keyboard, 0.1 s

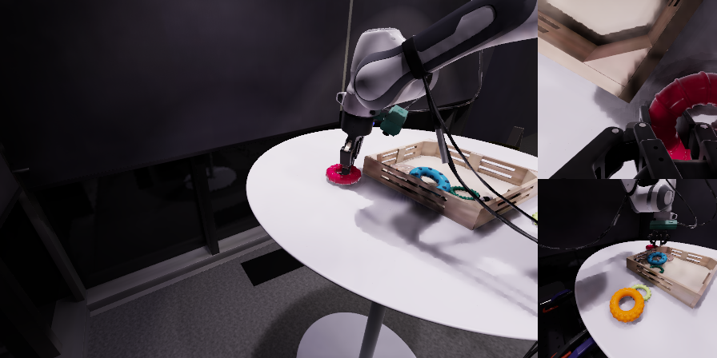R 211 334 664, -6 99 8, -54 3 -84, 30. Camera 351, -2 47 88, 100 3 0

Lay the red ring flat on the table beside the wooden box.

> x30
